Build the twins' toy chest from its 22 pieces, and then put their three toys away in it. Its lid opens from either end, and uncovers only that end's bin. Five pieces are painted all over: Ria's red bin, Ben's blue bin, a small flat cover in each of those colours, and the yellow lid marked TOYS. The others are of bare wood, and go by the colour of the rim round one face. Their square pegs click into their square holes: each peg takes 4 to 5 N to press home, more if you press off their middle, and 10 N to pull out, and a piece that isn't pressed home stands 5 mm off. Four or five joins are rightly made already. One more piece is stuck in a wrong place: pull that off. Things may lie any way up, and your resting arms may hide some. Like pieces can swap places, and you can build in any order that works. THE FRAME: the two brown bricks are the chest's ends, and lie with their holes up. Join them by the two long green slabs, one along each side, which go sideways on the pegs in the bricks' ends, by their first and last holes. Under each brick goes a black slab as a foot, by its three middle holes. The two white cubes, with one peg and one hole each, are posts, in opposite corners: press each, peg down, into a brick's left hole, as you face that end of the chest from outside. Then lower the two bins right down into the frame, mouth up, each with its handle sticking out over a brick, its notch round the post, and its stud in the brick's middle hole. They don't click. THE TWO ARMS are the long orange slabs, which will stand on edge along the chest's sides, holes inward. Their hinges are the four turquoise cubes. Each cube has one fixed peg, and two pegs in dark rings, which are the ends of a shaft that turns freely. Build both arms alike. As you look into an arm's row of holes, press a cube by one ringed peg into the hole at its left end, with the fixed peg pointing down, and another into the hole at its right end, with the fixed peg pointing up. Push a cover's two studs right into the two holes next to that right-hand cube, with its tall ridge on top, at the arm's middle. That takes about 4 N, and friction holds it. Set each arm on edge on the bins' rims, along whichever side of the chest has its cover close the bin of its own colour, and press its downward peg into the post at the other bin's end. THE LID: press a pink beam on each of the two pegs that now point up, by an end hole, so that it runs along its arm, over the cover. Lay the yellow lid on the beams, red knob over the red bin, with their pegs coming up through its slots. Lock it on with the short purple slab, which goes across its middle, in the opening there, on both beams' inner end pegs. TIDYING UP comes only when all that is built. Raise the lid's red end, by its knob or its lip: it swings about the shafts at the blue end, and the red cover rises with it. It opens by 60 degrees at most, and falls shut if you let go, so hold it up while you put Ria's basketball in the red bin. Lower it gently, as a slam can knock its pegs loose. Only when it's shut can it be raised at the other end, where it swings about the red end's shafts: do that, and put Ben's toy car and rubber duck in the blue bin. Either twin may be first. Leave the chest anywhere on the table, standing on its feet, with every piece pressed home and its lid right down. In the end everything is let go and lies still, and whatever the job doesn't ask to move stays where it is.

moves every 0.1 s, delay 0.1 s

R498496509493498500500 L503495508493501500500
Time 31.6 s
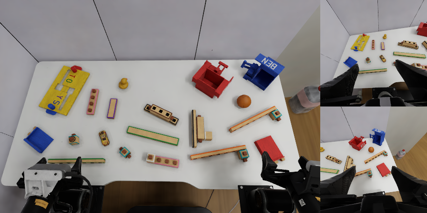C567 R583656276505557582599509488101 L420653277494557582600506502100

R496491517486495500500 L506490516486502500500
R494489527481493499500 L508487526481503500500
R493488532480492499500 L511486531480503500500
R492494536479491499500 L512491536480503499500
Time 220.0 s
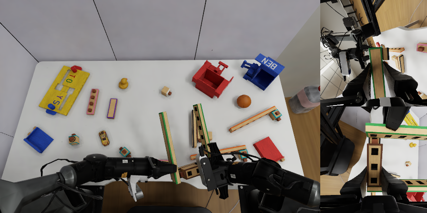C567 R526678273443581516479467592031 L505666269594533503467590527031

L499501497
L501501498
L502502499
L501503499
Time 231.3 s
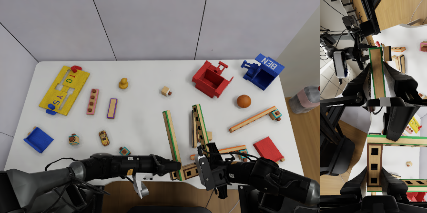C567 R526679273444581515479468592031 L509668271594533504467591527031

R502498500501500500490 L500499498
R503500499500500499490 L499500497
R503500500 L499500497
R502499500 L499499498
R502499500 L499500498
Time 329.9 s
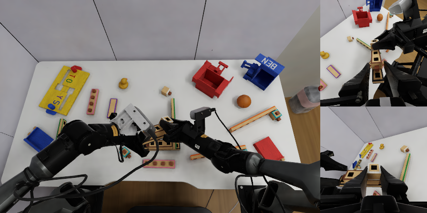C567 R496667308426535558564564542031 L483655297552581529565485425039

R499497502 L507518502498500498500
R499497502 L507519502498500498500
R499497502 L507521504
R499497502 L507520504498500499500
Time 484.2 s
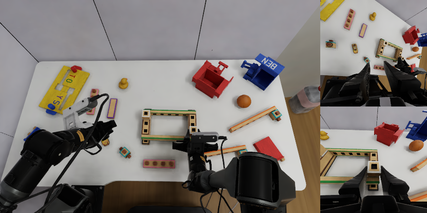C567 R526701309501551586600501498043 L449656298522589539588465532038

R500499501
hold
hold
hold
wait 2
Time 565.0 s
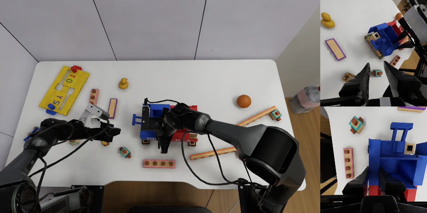C567 R493696305472596500504502600026 L452682309562574526574457447038

hold
R500501500499500499490
R500502500
R500503500
R500502500
R500502500
hold
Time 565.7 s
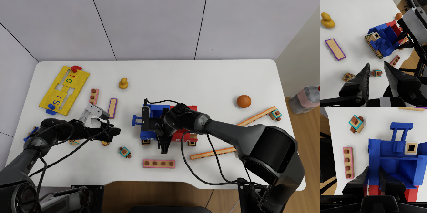C567 R493697305472596499504502600026 L452682309562574526574457447038

R500502500
R500503500
R499503500
R499504500
R500503500
R500502500
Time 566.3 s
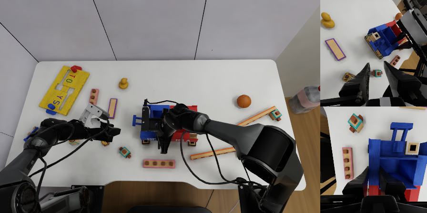C567 R493698305473596499504502600026 L452682309562574526574457447038

hold
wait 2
R500501500500500500525
R500500500500500500525
R500500500500500500521
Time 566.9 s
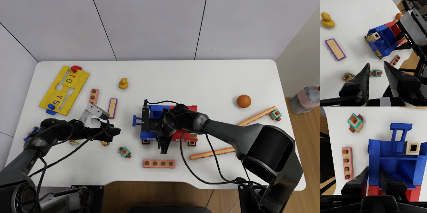C567 R493698305472596499504502600038 L452682309562574526574457447038

hold
hold
R501501498
hold
R506486499 L493503501496498503518
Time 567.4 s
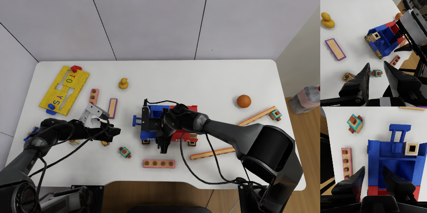C567 R493698305472596500504502600050 L452682309562574526574457447038

R510472499 L487506502491496505518
R517466507503499498490 L479506506488494507509
R523466516507499497490 L474505510488493509500
R525472521509498496495 L473504510489493509500
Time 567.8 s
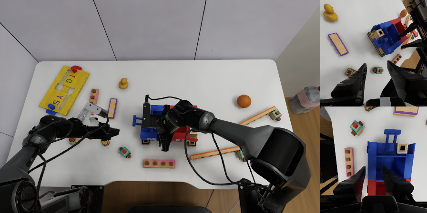C567 R495690307470596502504500600044 L448683309557579522578457454055

R529478525511498495500 L472503510489492510500
R533482526511497493500 L470502510490492510500
R535486525511497492500 L470502511490491510500
R540491522510497489500 L469502510491491510500
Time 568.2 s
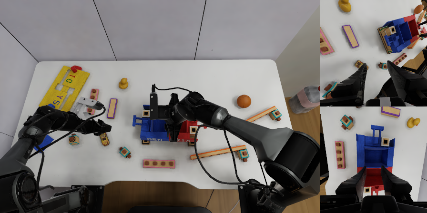C567 R502682316472595514503487599041 L439684312546587517585461466055

R543495520510497488500 L469502510491490510500
R544498518509497487500 L469502509492490510500
R546501516507497486500 L469503508492490510500
R547503514506497485500 L469504506492490511500
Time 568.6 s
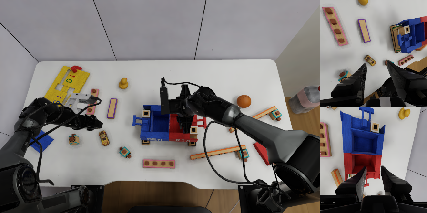C567 R514679325481595525498474597041 L430685314535593512592468478055

R547505512505498485500 L469505506492490510500
R549509508504498484500 L470507504491490510500
R550511505503497483500 L470508503490490510500
R548512504502497483500 L471509501491490509500
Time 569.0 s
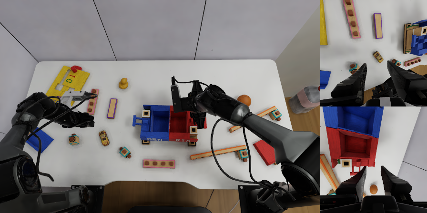C567 R528680330493595531491468594041 L421687315524597506597476491055

R547514502501497483500 L471510500490490509500
R547515499499497483500 L472512498490490509500
R546516498499496484500 L473512498490490509500
R546517496497496484500 L474514495489491509500
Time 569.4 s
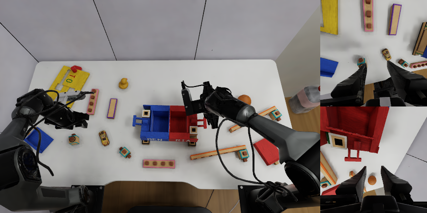C567 R542684331507594532483469594041 L412690313515599497599485504055

R546518494496496483500 L475516493489491509500
R543517493496496484500 L477517492489492508500
R543518490495495484500 L479517490489493507500
R543520488494495483500 L481517490489494506500
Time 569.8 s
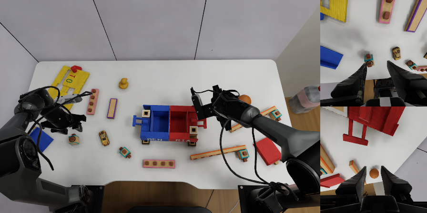C567 R555688330520593531475475593041 L406695310508598485599494514055

R540519488493495484500 L483515490490495506500
R538520487492494485500 L488510494493496504500
R536519486492495486500 L492505498497498503500
R532518485492495487500 L495502501
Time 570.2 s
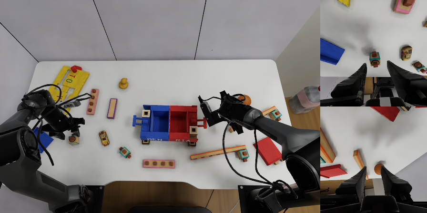C567 R567693327532591527467485593041 L402699306505597475598500520055

R526515488493496489500 L496501503
R522513489494496491500 L497501503
R519511490494497492500 L497501503
R516509491494497493500 L497501503
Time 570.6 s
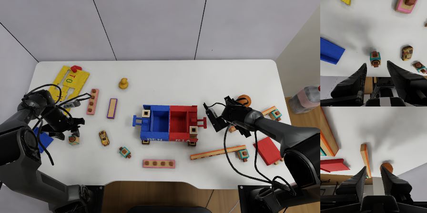C567 R574697324540589523462493592041 L402700306505597475598500520055

R514508492495497494500 L497501503
R513507492495498494500 L497501503
R513507492496498494500 L497501502
R513507492496498494500 L498500501
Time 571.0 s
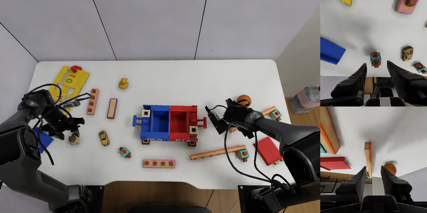C567 R577699323542588521459497591041 L401700306504597475598501520055

R513507492495498494500
R510506493496499496500
R508504495497499496500
R506503495498499497500
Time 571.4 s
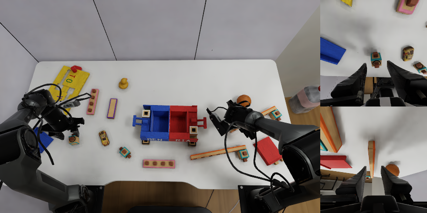C567 R579700322544588520458500591041 L401700306504597475598501520055

R506503496498500497500
R506503496498500497500
R505503496498500497500
R505503496498500497500
R505503496498500497500
R505503496498500497500
R505502496498500497500
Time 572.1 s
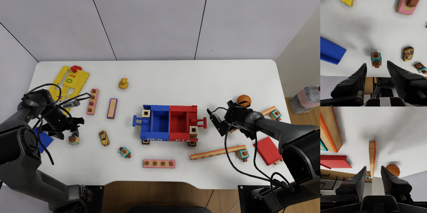C567 R579700322544588520458500591041 L401700306504597475598501520055

R505502496498500497500
R504501497
R504500497
R504500497
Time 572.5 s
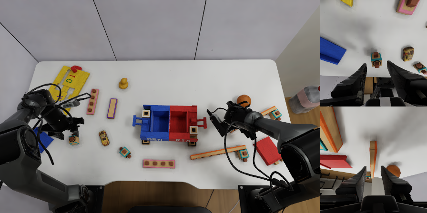C567 R580701322545587520457502590041 L401700306504597475598501520055

R504500497
R504500497
R504500497
R503500497
R503500498
R502500499
hold
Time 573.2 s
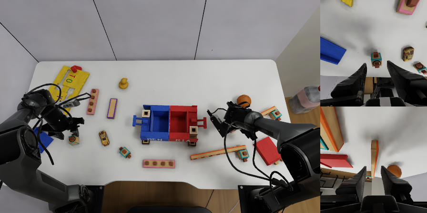C567 R580701321546587519457503590041 L401700306504597475598501520055

hold
R505507502 L500508499
R510514504 L501515497
R512519506 L501522495
R509521507 L502525492
R506518507 L502522492
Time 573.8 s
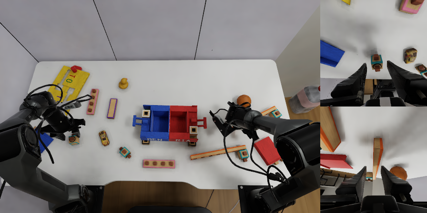C567 R584705322548586517459505591041 L401704306504597475598501520055

R504514506502500502500 L501518493
R501510505502500502500 L501512494
R500507504 L501509495
R498504503 L501506495
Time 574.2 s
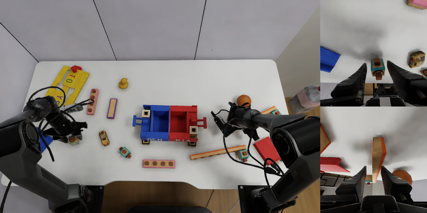C567 R586709323548586518459504591041 L401708305504597476598501520055

R497502502 L502504496
R497502501501499502460 L502503496499500500460
R497502501501499502460 L502503496499500500460
R497502502501500502475 L502503496499500499460
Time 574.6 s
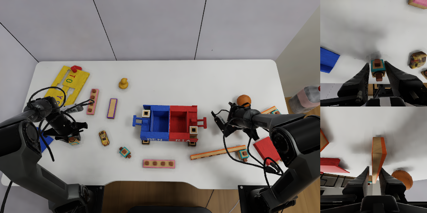C567 R587710323548586518459504591021 L401709305504597476598502520036

R497501502500500502486 L502503496499500499470
R497501501500500502486 L502503496499500499471
R497501502501500502486 L502503496499500499471
R498486501501502502490 L504489499501500500490
R500471500502503502490 L507474502502500500490
